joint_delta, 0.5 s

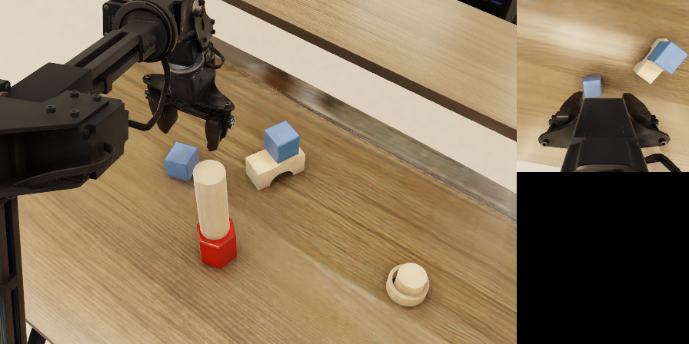R joints 25 25 -5 2 67 11, 356 169 82, 3 1 -100, 22 -98 -1, 49. Camera 33 -175 585, 49 39 -78, 62 -79 0

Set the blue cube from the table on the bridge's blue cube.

R526541501498478522501
